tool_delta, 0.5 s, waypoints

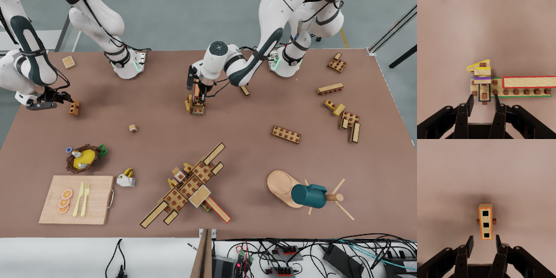R -851 845 550, -3 97 25, -99 1 -14, 48. L -60 821 542, -26 97 1, 9 1 100, 44. Camera 939, -2 94 34, 100 2 0

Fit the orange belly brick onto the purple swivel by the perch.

R502503564500500500499 L500500500500500500499
